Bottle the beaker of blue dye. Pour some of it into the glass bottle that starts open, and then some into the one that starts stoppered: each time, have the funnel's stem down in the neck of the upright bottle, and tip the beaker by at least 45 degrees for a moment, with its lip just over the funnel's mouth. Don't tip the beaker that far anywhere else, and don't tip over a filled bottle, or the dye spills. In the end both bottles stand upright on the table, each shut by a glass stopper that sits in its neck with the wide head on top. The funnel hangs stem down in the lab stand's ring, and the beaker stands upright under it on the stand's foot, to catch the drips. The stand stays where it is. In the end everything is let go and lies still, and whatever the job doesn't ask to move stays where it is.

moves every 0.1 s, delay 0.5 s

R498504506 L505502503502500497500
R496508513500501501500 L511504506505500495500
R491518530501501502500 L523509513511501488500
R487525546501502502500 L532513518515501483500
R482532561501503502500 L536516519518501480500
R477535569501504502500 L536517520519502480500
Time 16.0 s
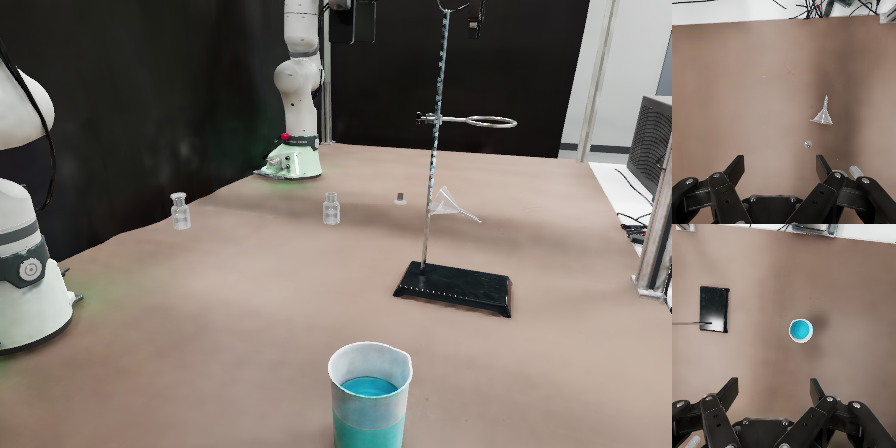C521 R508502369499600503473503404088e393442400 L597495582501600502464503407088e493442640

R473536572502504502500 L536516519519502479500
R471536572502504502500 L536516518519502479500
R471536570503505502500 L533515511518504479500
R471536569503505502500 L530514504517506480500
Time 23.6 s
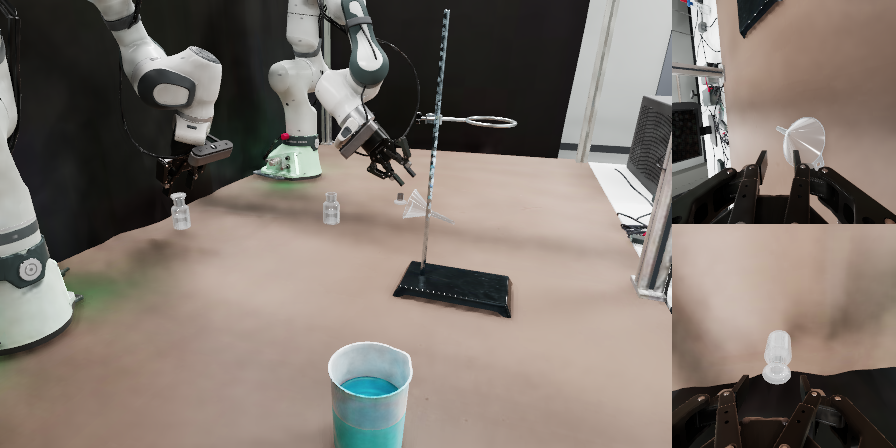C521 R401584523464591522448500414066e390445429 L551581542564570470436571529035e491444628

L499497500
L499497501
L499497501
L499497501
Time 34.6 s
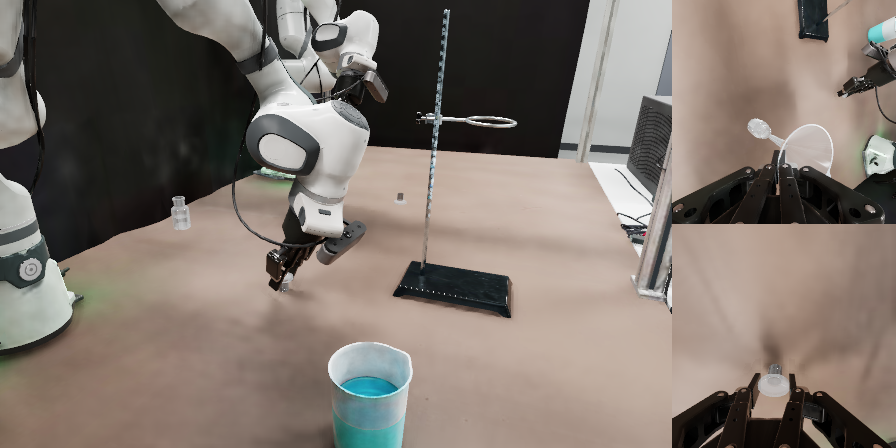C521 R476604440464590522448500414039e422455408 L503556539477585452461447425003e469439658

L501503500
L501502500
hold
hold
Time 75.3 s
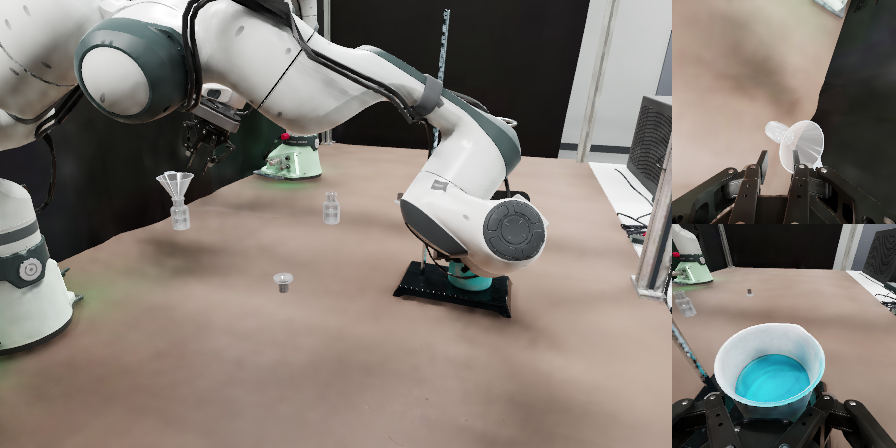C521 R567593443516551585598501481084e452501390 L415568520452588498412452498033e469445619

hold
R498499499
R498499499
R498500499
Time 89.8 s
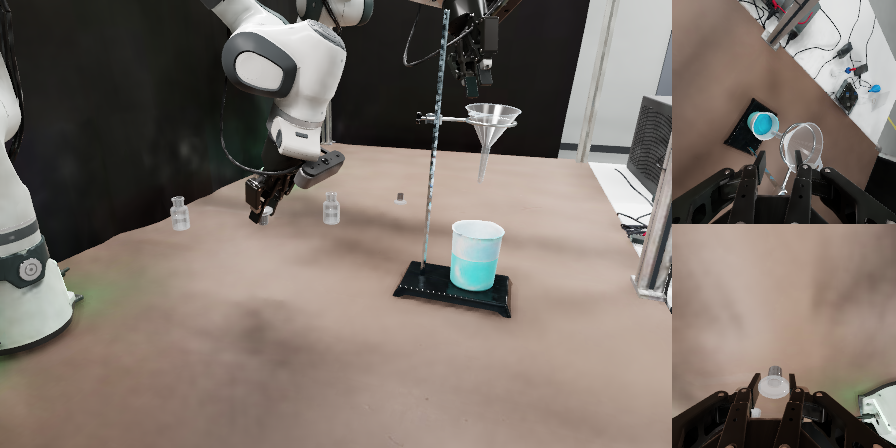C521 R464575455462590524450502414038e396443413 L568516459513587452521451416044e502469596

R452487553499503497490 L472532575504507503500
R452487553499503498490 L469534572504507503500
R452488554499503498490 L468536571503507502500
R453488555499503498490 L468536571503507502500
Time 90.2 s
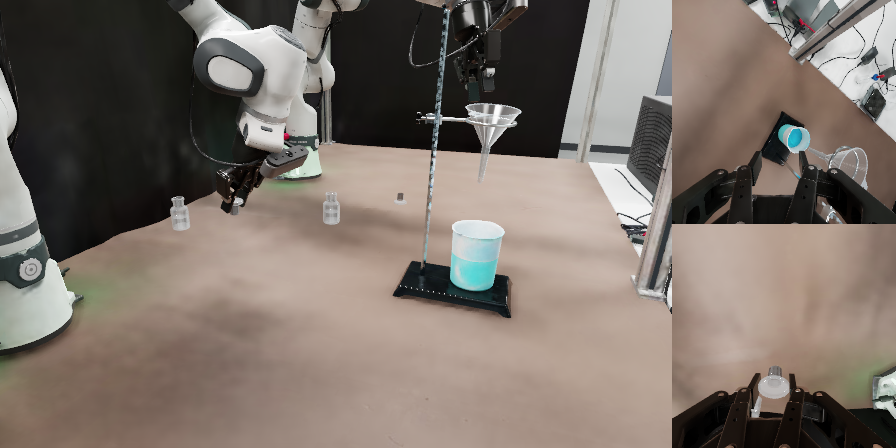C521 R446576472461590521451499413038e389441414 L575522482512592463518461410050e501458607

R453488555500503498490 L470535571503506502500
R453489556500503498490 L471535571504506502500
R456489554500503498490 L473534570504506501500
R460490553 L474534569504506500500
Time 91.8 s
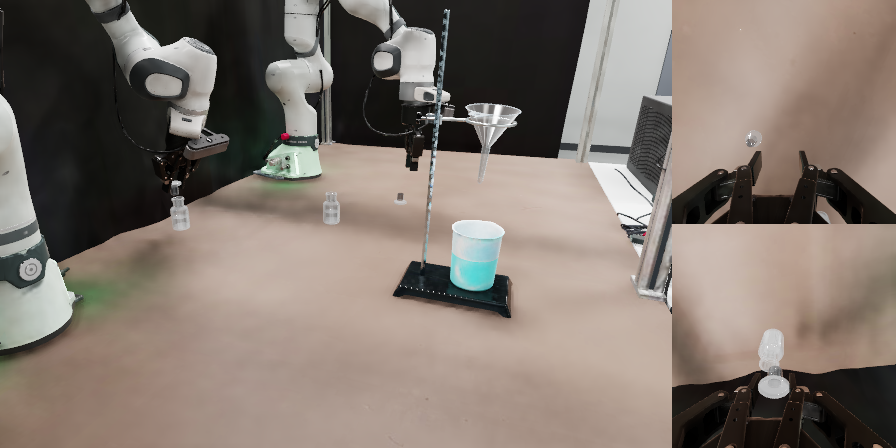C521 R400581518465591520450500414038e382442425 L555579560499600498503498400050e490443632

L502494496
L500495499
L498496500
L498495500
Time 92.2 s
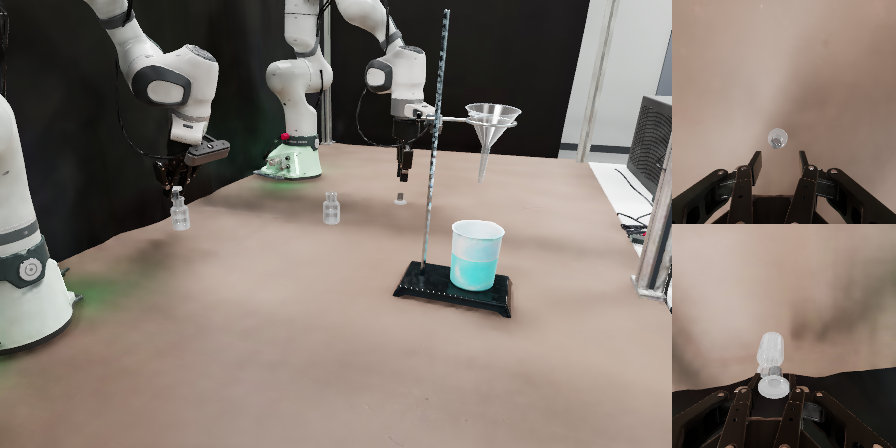C521 R400583518464591520449499414038e385443428 L551589572498600502501502400050e491443632

L498495500
L499494500
R500497500 L498500502498501499500
R500493500 L498506503498501498500
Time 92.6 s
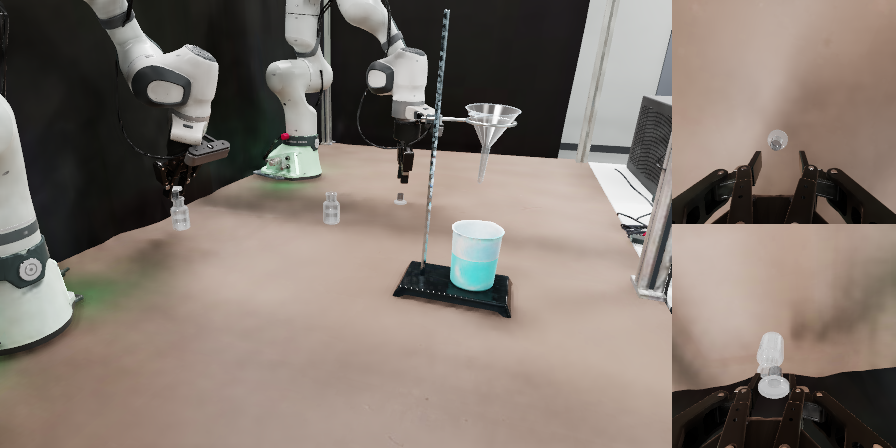C521 R400583518464591520449499414038e385443428 L552589571498600503501503400050e492444631

R500493500 L498506503498501498500
R500493502 L498510504498502498500
R500493503 L498512505498502498500
R500493505 L499513505498503498500
R500493506501500500490 L499513505498503499500
R500492507 L499512505498503499500
R501493509502500501490 L500512504498504499500
R501493511 L500511504497504498500
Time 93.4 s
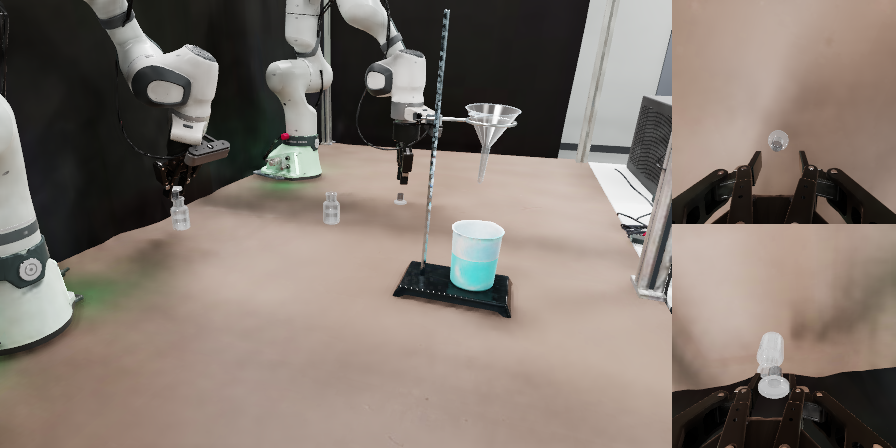C521 R400583518464591520449499414038e385443428 L552591572499600502502502400050e492444631

R501494511 L499509503497504498500
R502494511 L498506503498503499500
R502494511 L498503502498503499500
R502494511 L499502501498503499500
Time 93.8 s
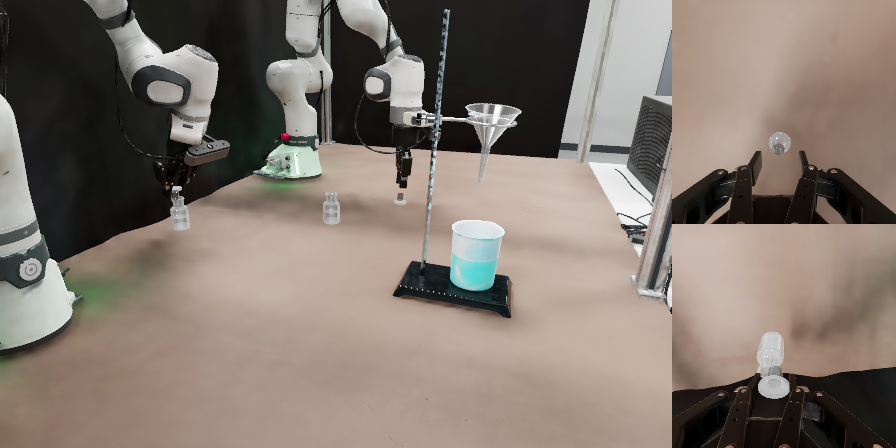C521 R400583518464591520449499414038e385443428 L552594573499600501502501400050e494445629

R502494511 L499501501498503499500
R502494511 L499501502499503500500
R502494510 L499501502
R502496508
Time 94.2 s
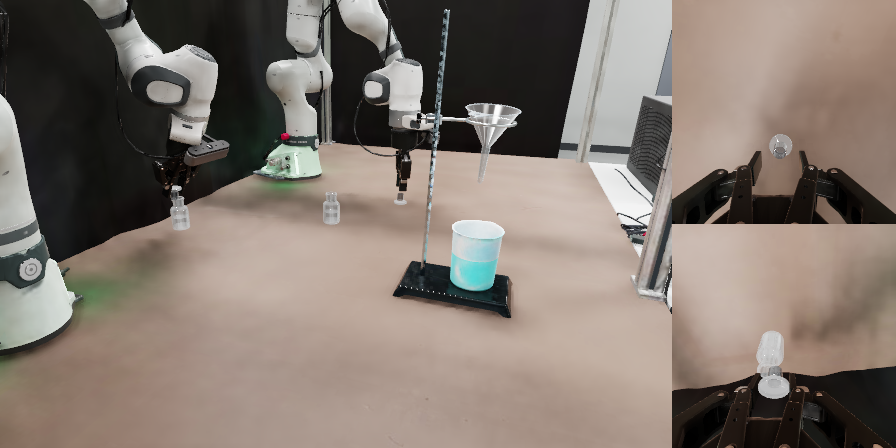C521 R399583518464591520449499414038e385443428 L552596573500600500501500400050e494445629

R501498505
hold
hold
hold
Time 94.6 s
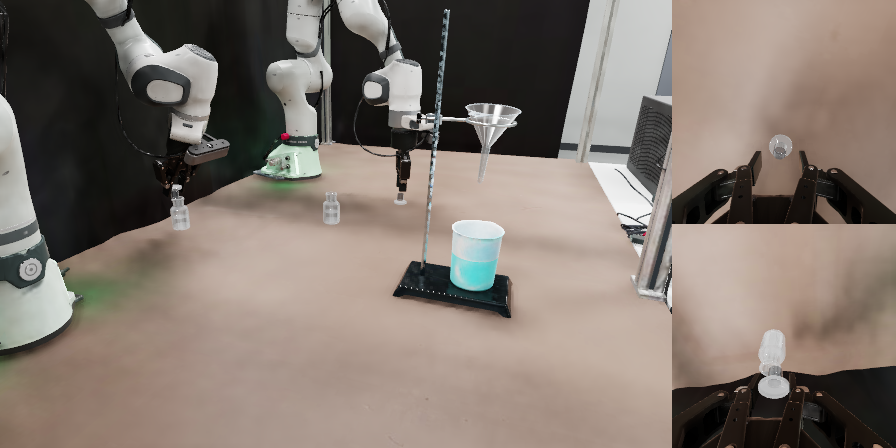C521 R400583520464591521449500414038e385443428 L552597574501600500499500400050e494445629

hold
hold
hold
hold
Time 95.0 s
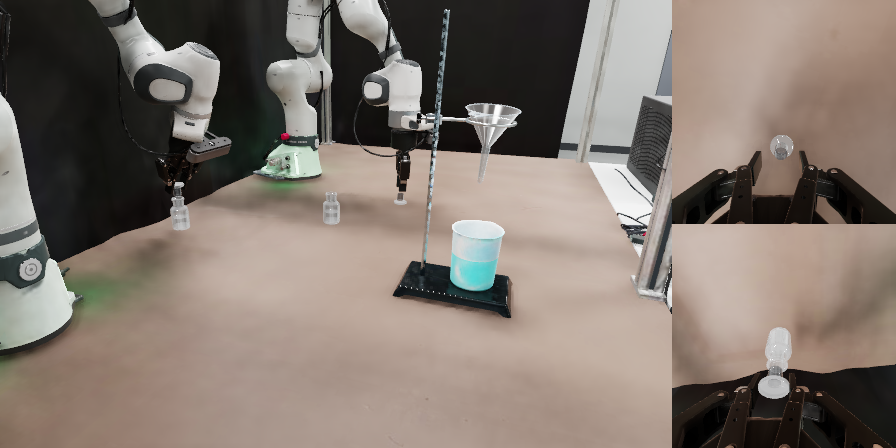C521 R400582521464591522449500414038e385443428 L552597574501600500498500400050e495445629

hold
hold
hold
R500502499
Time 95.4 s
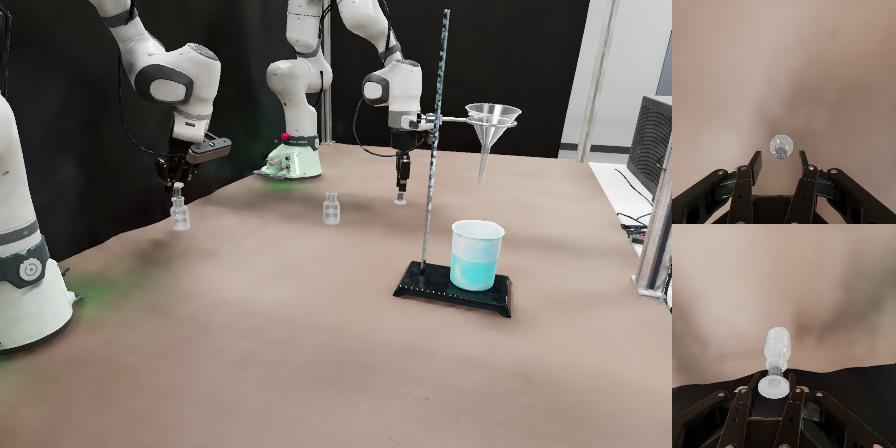C521 R400582521463591522449500414038e386444428 L552597574501600500498500400050e495445629

R500504498
R500507498
R500510498
R500512499
R501514499
R502512500
R502509500
R501506501
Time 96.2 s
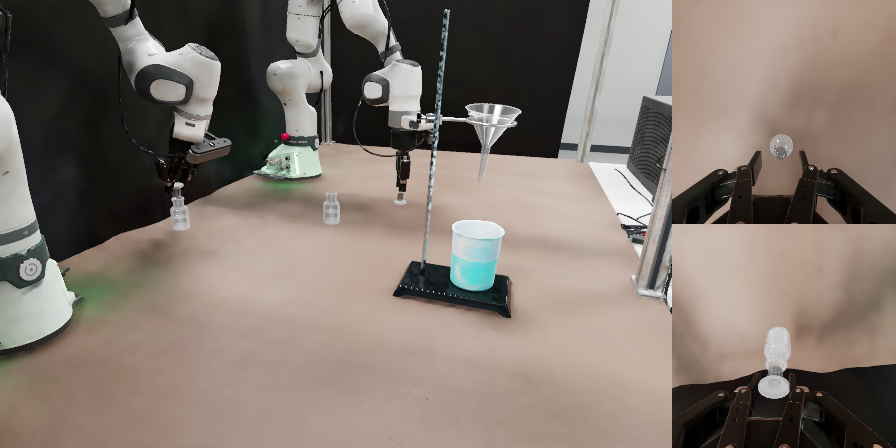C521 R400582521463590521449500414038e386444429 L552597574500600499498499400050e495445629

R501504501
R501503501
R501503501
R501504501
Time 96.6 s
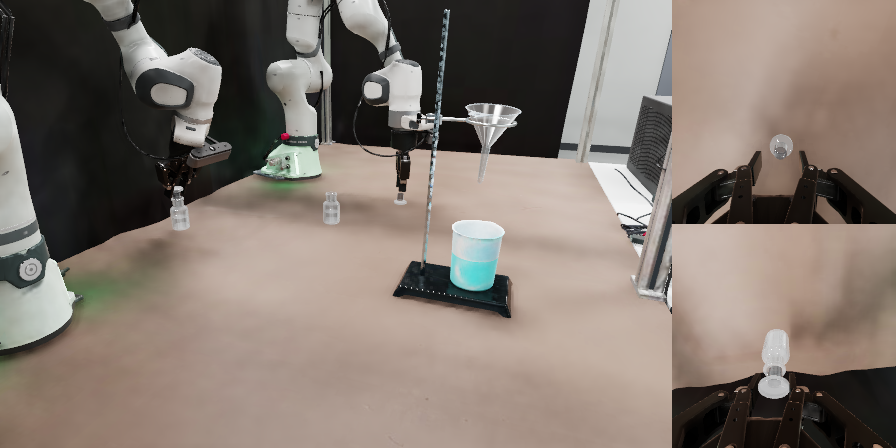C521 R400585521463590521450499414038e387444430 L552597574500600499498499400050e495445629

R500504500
R500503499
R500501499
R500500499
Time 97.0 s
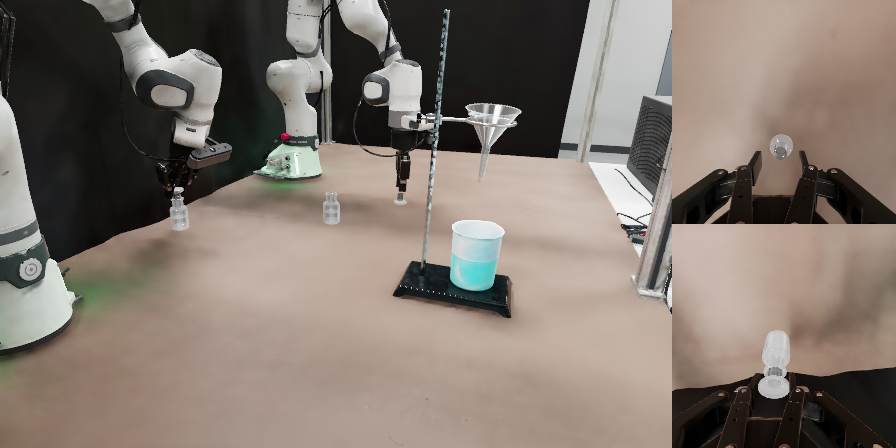C521 R400585521463590521449499414038e387444430 L552597574500600499498499400050e495445629

hold
hold
hold
hold
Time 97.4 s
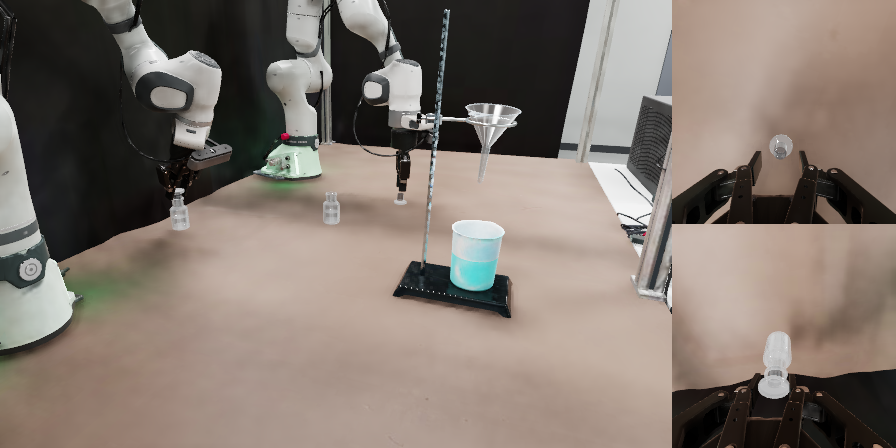C521 R400586521463591521449500414038e388445431 L552597574501600499498499400050e494445629

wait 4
R500502499 L500505500
R500505499 L500509500
R500507499 L500516500
R499508500 L500522500
R499508501 L501524500
R499508502 L502525499
R498507502 L502520498
R498506502 L503515497
R498505503 L503511497
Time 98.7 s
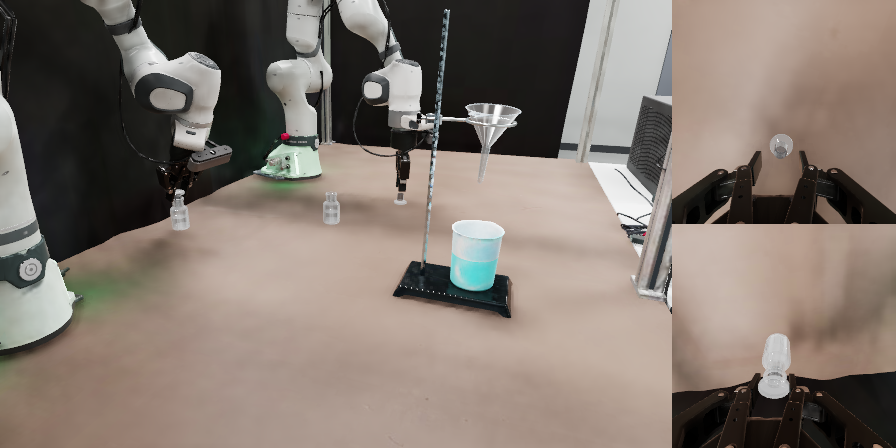C521 R400587521464591522449500414038e388445431 L551597574500600500498500400050e495445629

R499504503 L504509496
R499503503500501501528 L504508496499500499460
R499503503500501501528 L504508496499500499460
R499502503500500501528 L503508497499500499460
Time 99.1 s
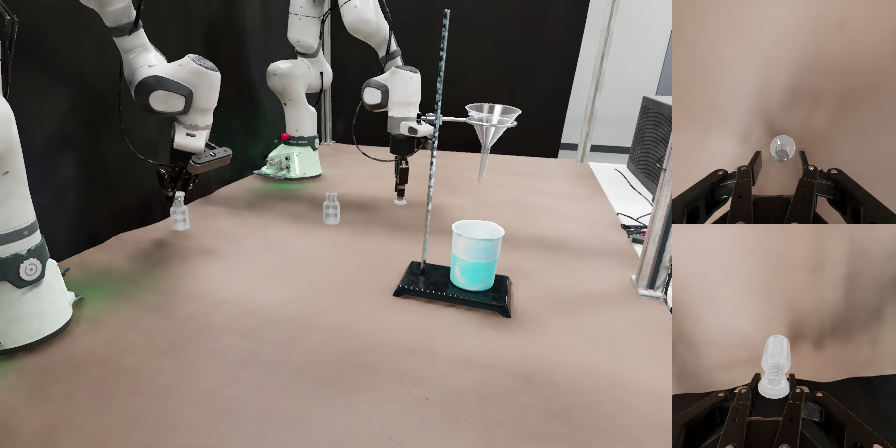C521 R400588520464591522449500414038e389445431 L551601575500600500498500400050e497446627

R500501503500500500520 L502507498499500499470
R500500503500500500507 L501506499500500500481
R501499503 L500506500500500500481
R500499502 L500506501500500500481
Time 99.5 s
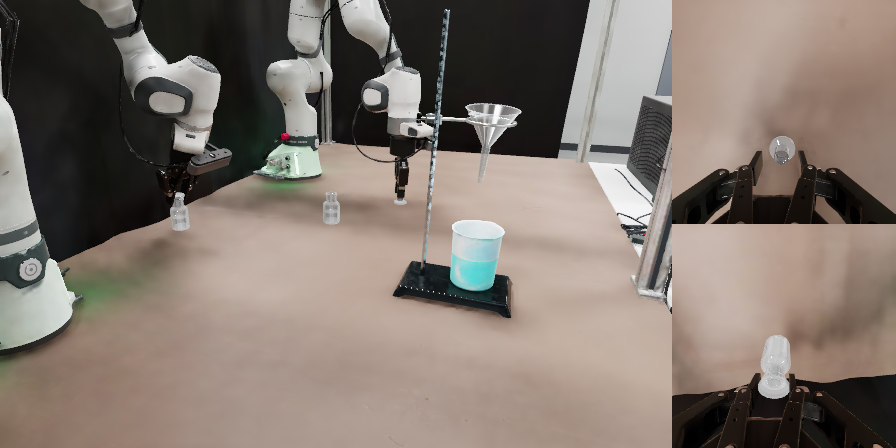C521 R400589520464591522449500414042e389445432 L551602574500600500498500400039e497447626

L500506501
L499506501
L499506501
L499506501
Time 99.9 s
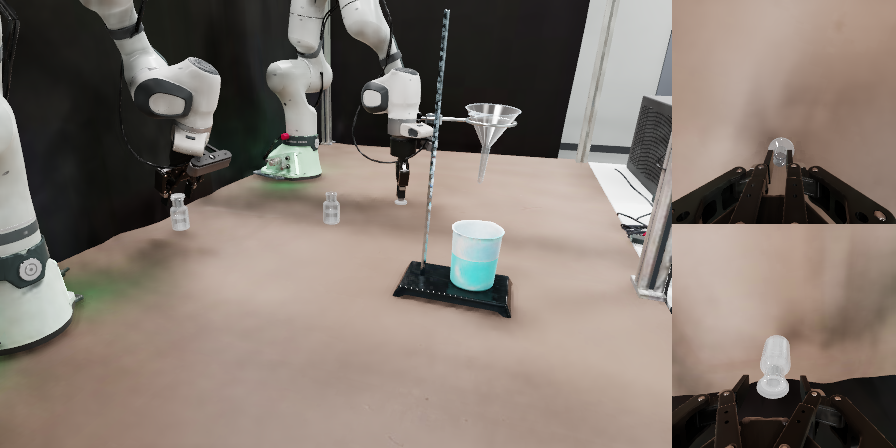C521 R400589521464591522448500414066e390446432 L552602573501600499498499400019e498447626

L499506502
L499506502
L499506502
R500493499501500500500 L499501501497500502490
R500487500503500499500 L498495501494500503490
R505469502508499498500 L498484502487500506490
R510452504513498497500 L498473503481500508490
R530450512516497495500 L498462505478501508490
R547455517518496495500 L498453507476501507490
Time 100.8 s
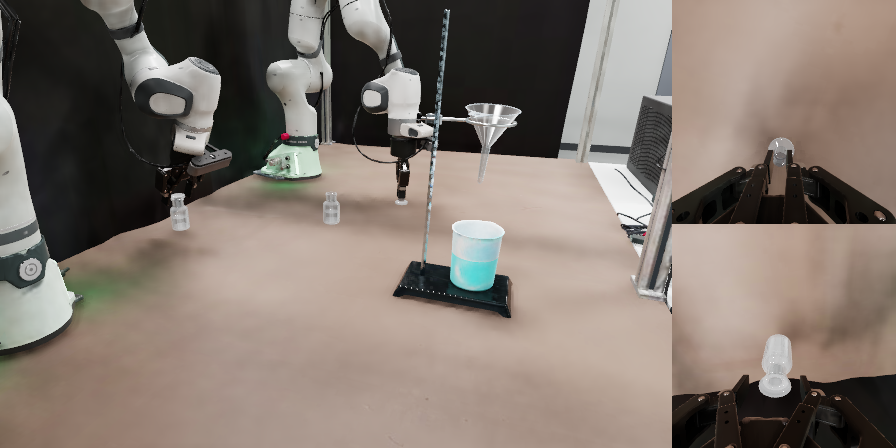C521 R400589521464591522449500414066e389446432 L552602573501600498498498400019e498447626

R559466523518496495500 L493447506476501508490
R565475527518496496500 L489446503475501508490
R569478527519496495500 L486447500475501508490
R570479528519496493500 L485450498475501508490
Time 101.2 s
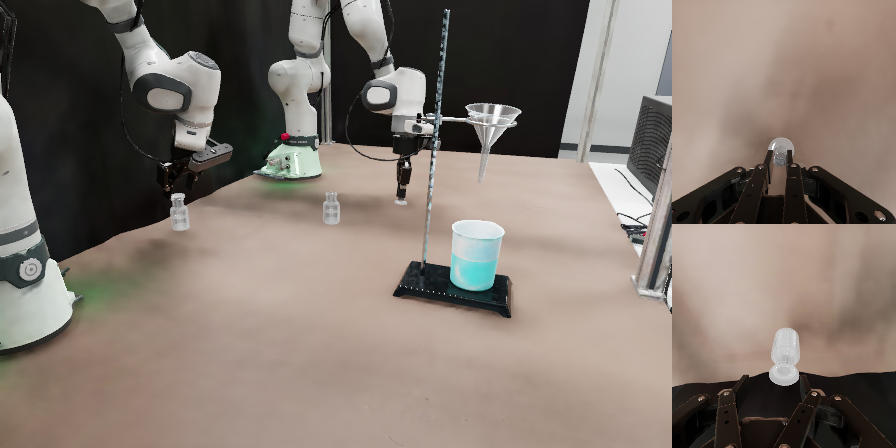C521 R401584525465589528449507414066e388445430 L552601571494598483500483401019e499447628

R570476524520497490500 L483452497475501508490
R570473522520497488500 L483454496474501509490
R571470518520498486500 L481455494474501509490
R572468515520498486500 L480456493474501509490
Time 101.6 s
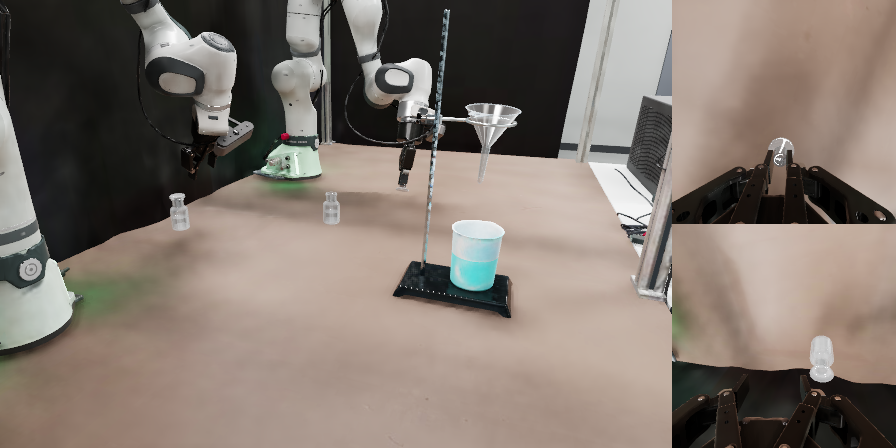C521 R418572532470585543453526416066e387443427 L552589570485590458503458409019e494443636

R573467510518499484500 L478457491474500509490
R574468506517500482500 L476458490474500509490
R575468503515501480500 L475459489474500509490
R575469500514501479500 L476460489474501509490
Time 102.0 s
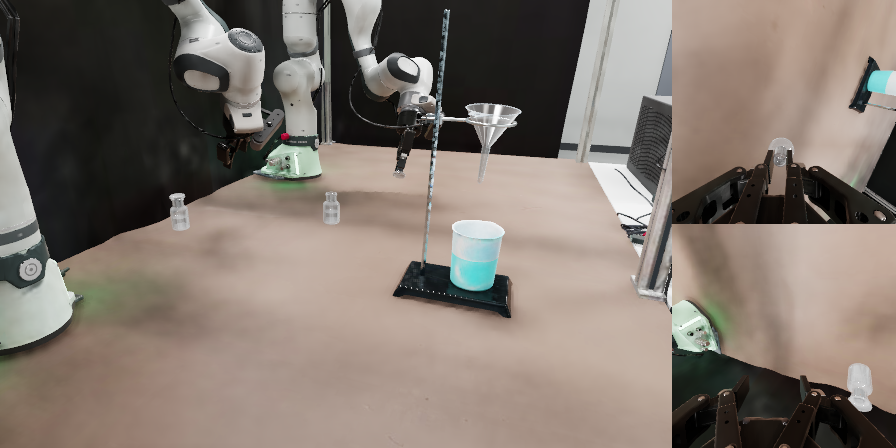C521 R438565539476577559459547422066e394445428 L549578567476573436508436423019e490441640

R575469497514502478500 L476461490474501510490
R576469495514502478500 L478463490474501510490
R576469490512503477500 L478465489474500511490
R576469487510504476500 L478466489473500511490
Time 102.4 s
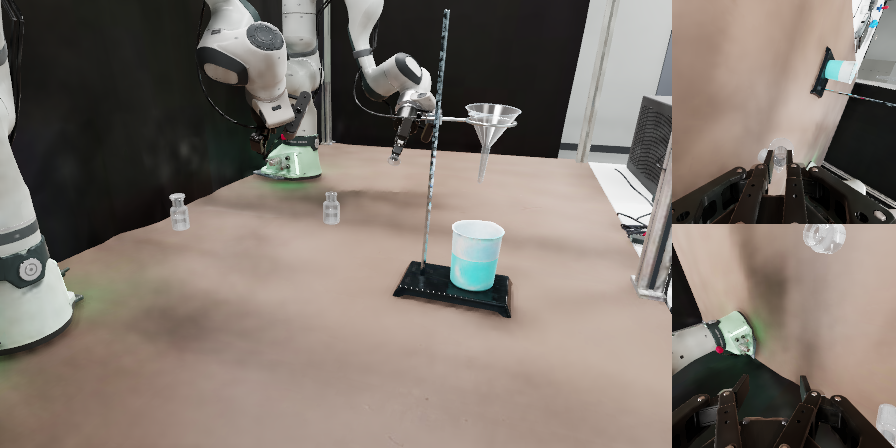C521 R459555542487568572469566432066e398446427 L544567562470551419515419444019e491441643

R575469483508505475500 L478466489473501511490
R574469481507505475500 L478466490473501512490
R569470481506505476500 L479466490474501512490
R566472482505505477500 L480466490474501512490
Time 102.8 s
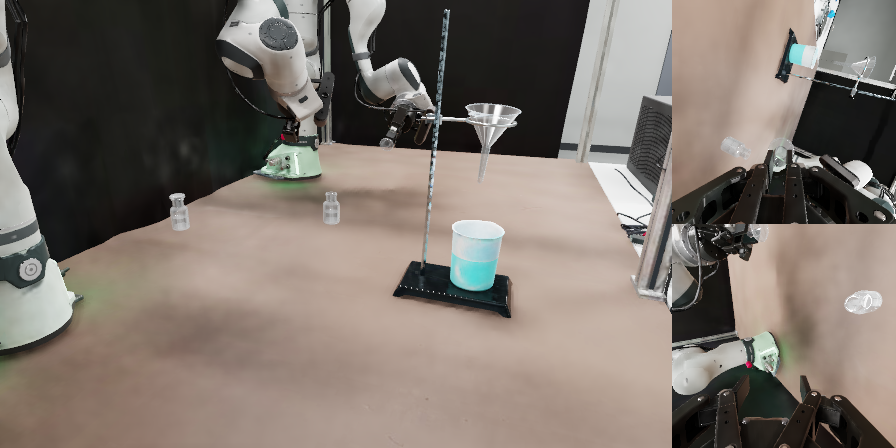C521 R480546541503558581484580443066e402447426 L538556558466525409522408467019e494442643

R558481492504504480500 L481468491476501510490
R551489502504504483500 L483471491479502509490
R540498514502503489500 L487476494484502507490
R532505521501502493500 L490480497488502506490
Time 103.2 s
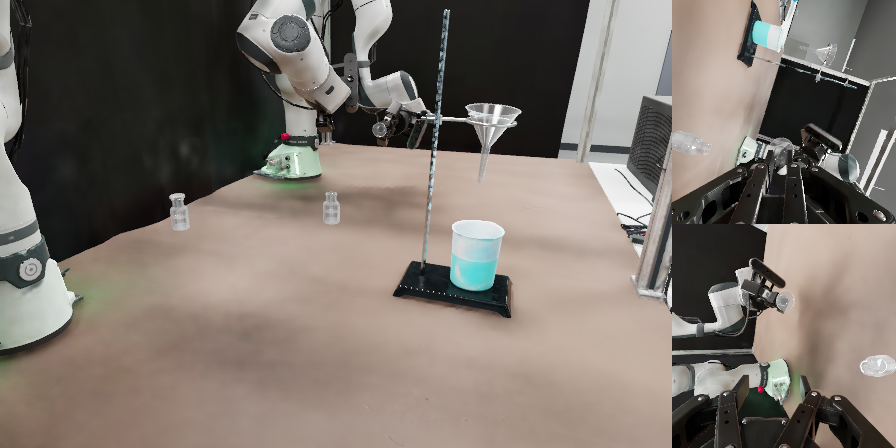C521 R501537536519548586502587451066e406449425 L532547553465495406532405493019e502445641

R523506521500501496500 L493484500492502504490
R517504518500501497500 L494487502495502503490
R513501510500501497500 L495488503497502502490
R510497504500501497500 L495489503498502502490
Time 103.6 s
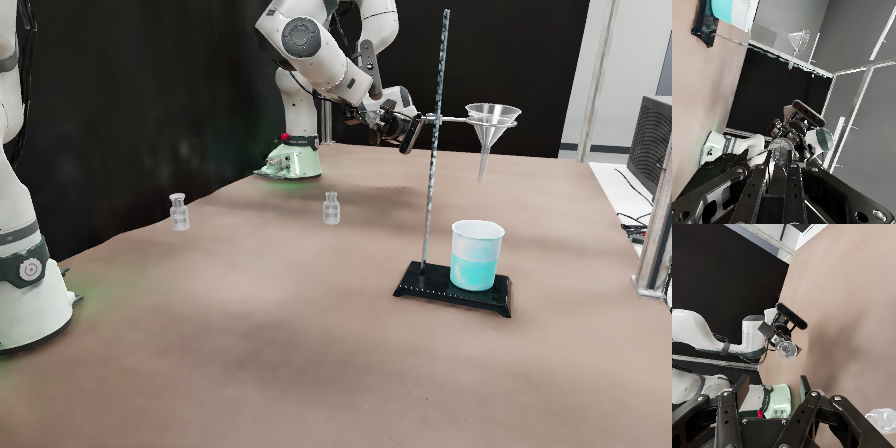C521 R516531534530539587516588455066e411451425 L528540549467471410540409514019e511450638

R508495500499501497500 L494489504498503502490
R507495498499502497500 L494489504498503502490
R506495498499501497500 L494491504498502502490
R505496498499501497500 L495494504
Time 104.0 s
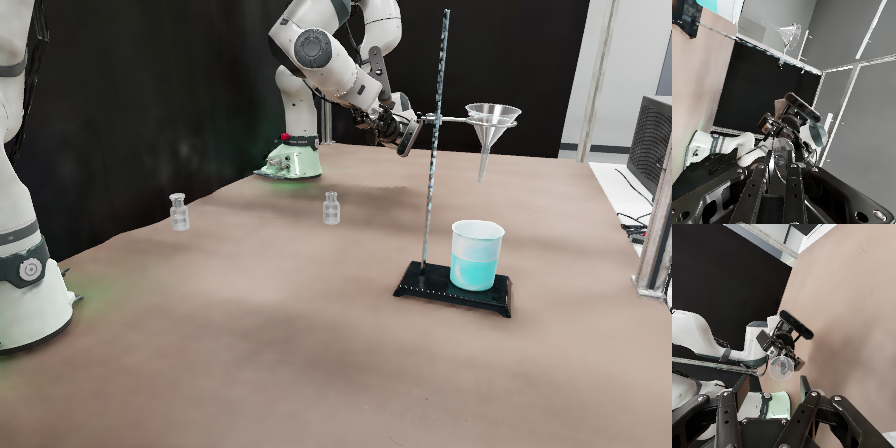C521 R521534540531538587517588455066e417455428 L527538548468464412542412520019e514452637

R504496499 L495496504
R503497499 L495498503
R501498500 L496499503
L496499503
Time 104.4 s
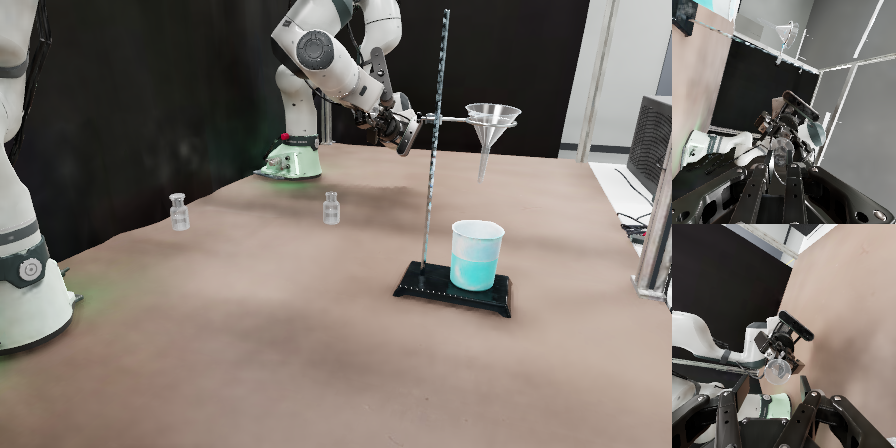C521 R522534540532538587518588455066e418456429 L527536548468462413543412522019e515452637

L497499502
L497499502
L498498501
L499498501
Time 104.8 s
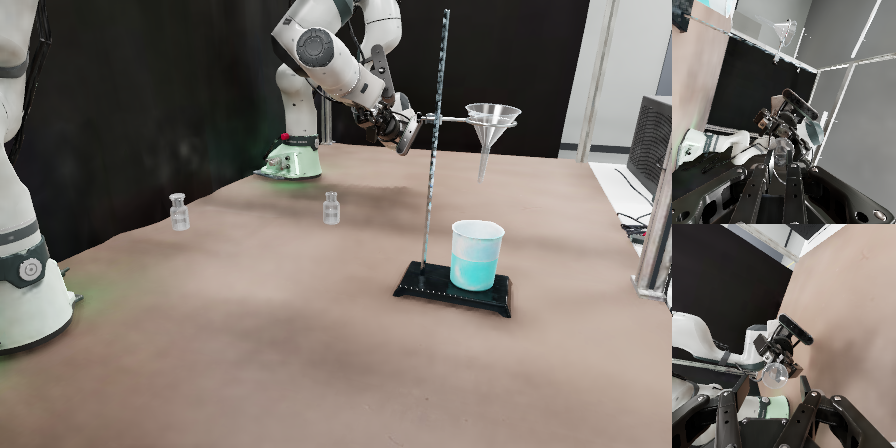C521 R523533540533538586519587455066e418456429 L527536548468461413544413523019e515452637

hold
hold
hold
hold
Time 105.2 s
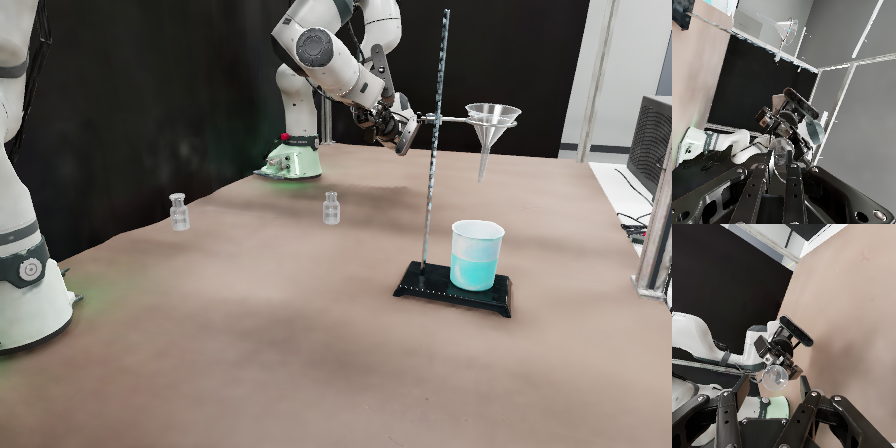C521 R523533540533538586519587455066e418456429 L526536548468461414545413522019e514452637

L500502500
L501502500
L501502500
L501502500
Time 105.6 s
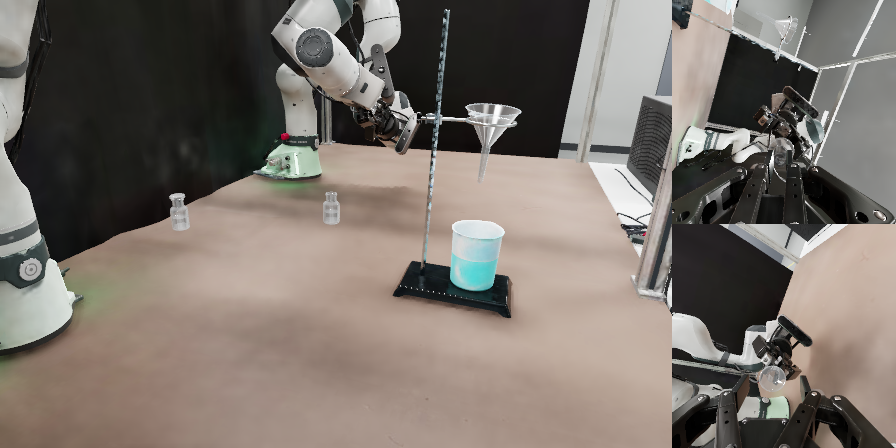C521 R523533540533538586519587455066e418456429 L526535549467461414544413522019e514451638

R499500503 L501502499
R499500507 L501502499
R500501510 L501502499
R502502513 L501502499
R505505515
R507507516
R508508514
R509507513
R508505509
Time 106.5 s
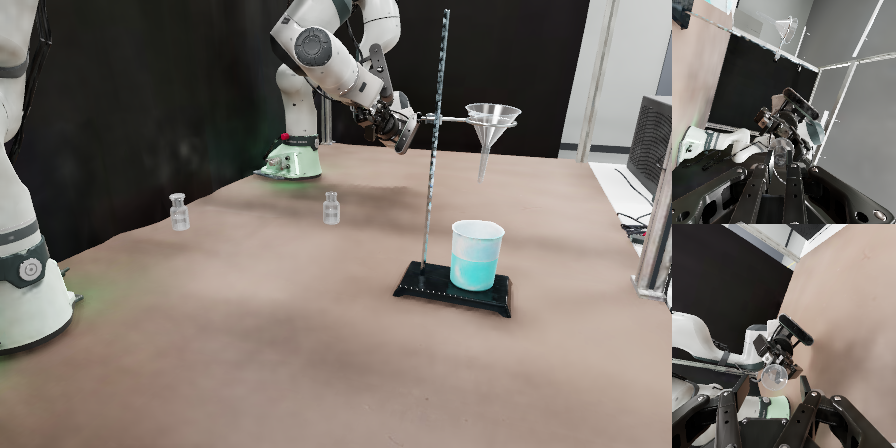C521 R523533542533538586520587454066e418456429 L525535549467462414544413522019e514451638

R506503506
R505502504
R503501502
R503501502
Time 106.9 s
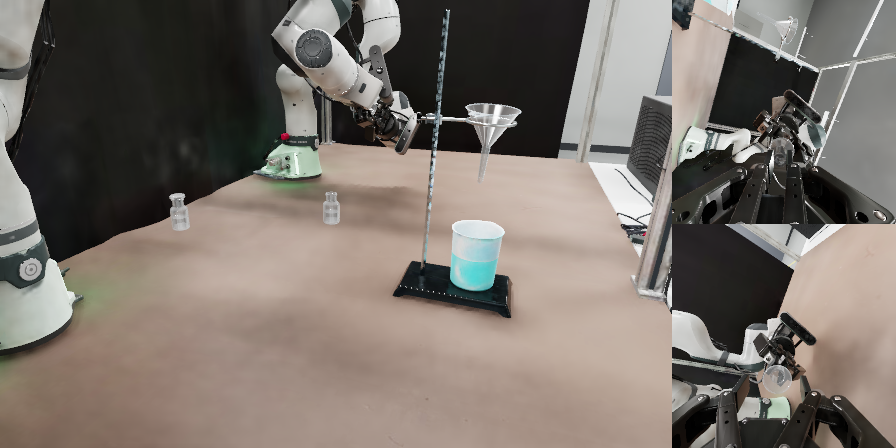C521 R523534545533538586519587454066e419458431 L526535549467462413544413522019e514451638

R502501502
R502502502500500500460
R502502502500500500460
R501502501500500500460
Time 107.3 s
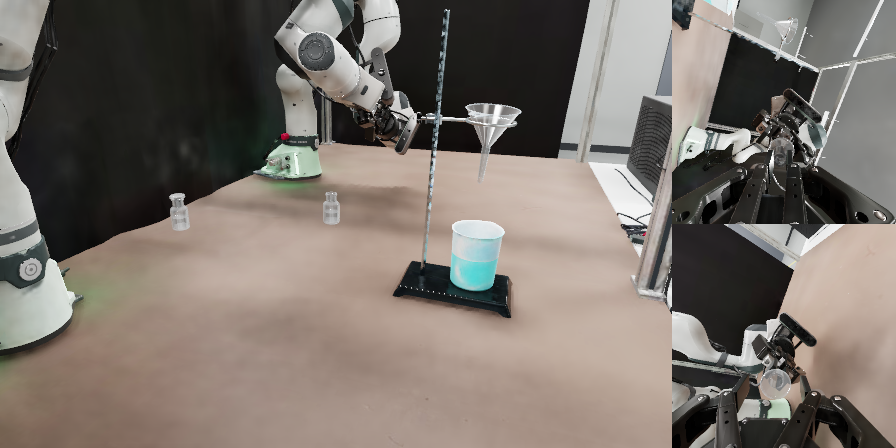C521 R524535547533538586519587455066e420459432 L526535549467462413544413522019e514451638

R501501501500500500460
R500499501500499500462
R499499501500499500462
R499499501500499500462
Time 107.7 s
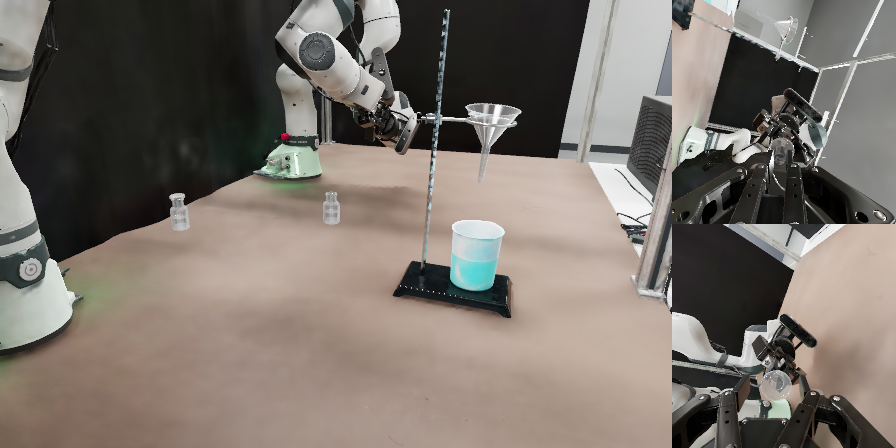C521 R524535547534537586519587455056e421460432 L526535549467462413544413522019e514451638

hold
hold
hold
hold
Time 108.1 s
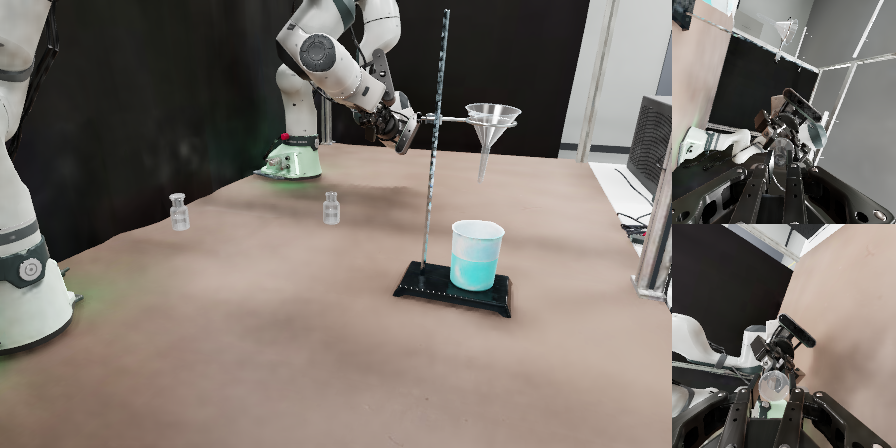C521 R525535547534538586519587455038e421460432 L526535549468462413544413522019e514451638

hold
R499499501
R498499501 L498500500500501500531
R498499502 L498500500500501500531
R498499502 L498500500500501500531
L499500501500500500520
R502502497 L501500502500500500506
R502503496 L502499503
R502503496 L502499503
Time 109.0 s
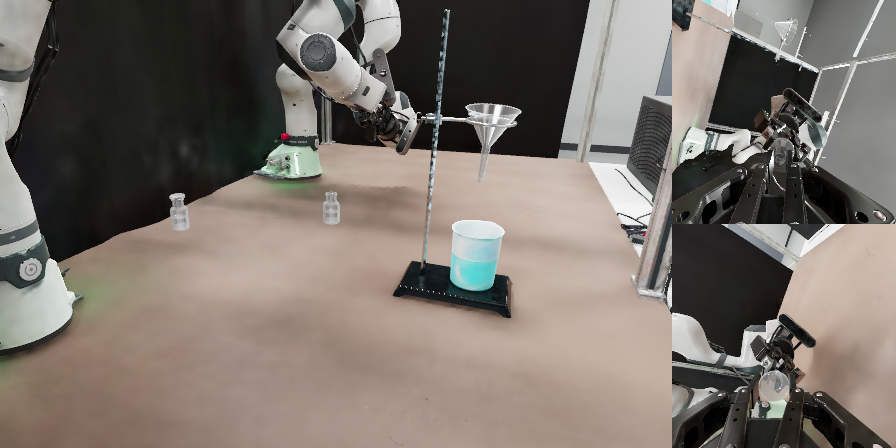C521 R525535547533538586520587455038e421460432 L526535548467462414544413522024e514452638

R502502496 L502499503
R502501496 L502499503
R502501496 L502499503
R501500497 L501499502
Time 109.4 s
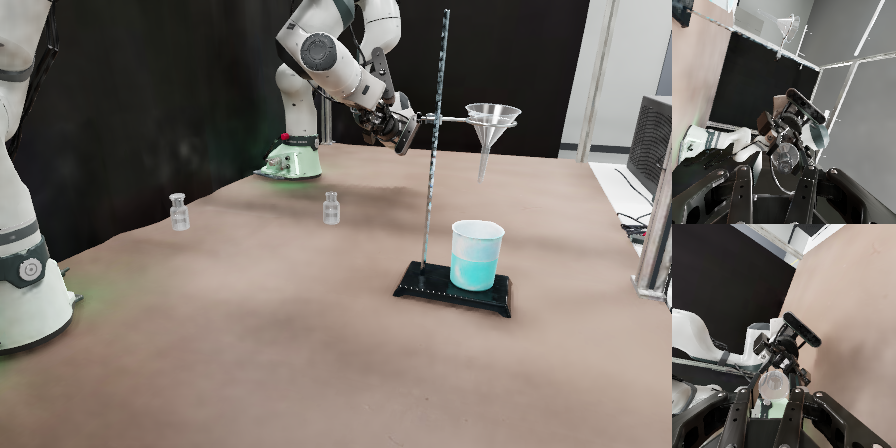C521 R524534548532537587520587455038e421460432 L525536548466462414544413521050e514452637

hold
hold
hold
R497498496497499500490 L501501505
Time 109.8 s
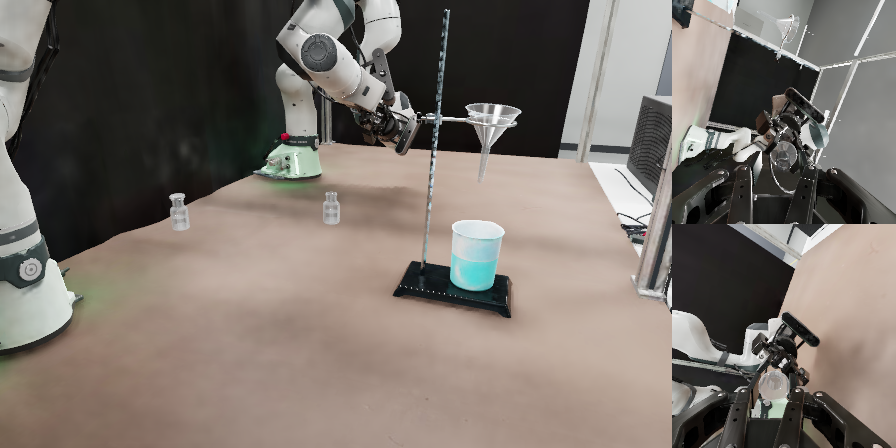C521 R524535548533537587519587455038e421460432 L525536548466462414544413521049e514452637

R495497492494498501490 L503504511
R491495484487495501490 L510509526
R486492476482493502490 L517513539
R480499476479493502490 L521509547
R474507479477492502490 L523504549
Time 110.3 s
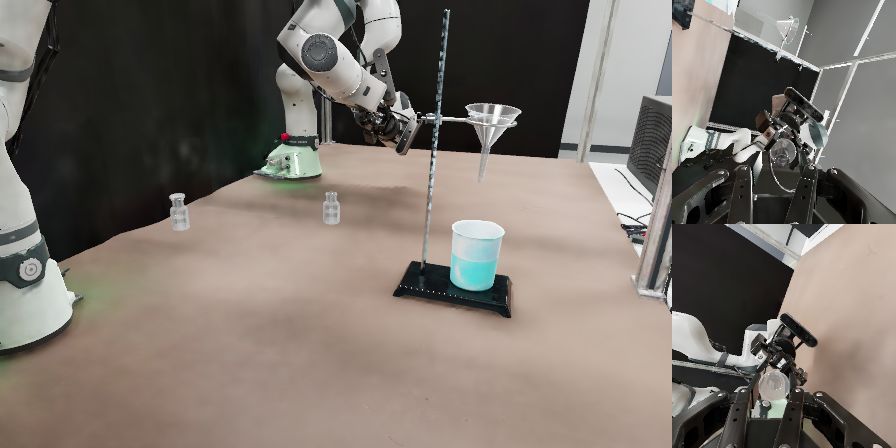C521 R525535547533538587519587455038e421460432 L526536549467462414544413521049e514452638

R469519484476491503490 L519499541
R468528487476490504490 L515496533
R469533489476490504490 L510495522
R471534489476490504490 L506495514
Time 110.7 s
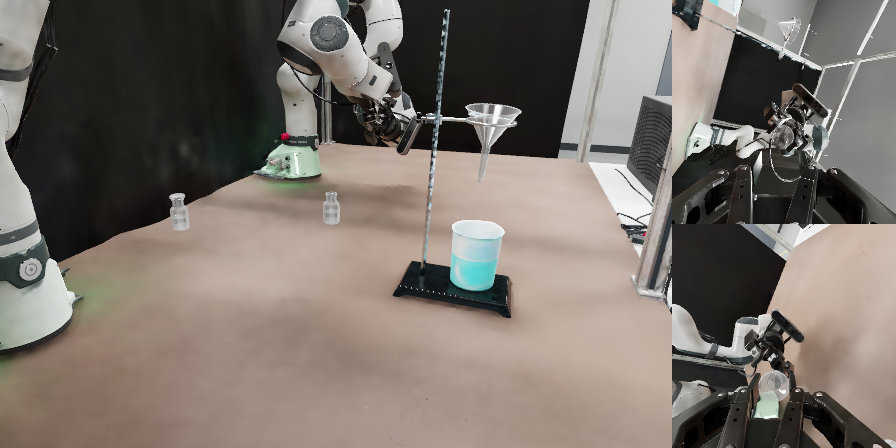C521 R525535544528550582521580444038e420459432 L528538556465463414544412519049e516452640

R473533489476490504490 L503497506
R476532490476490503490 L501497502
R478532492476490503490 L500498500
R481532495476490503490
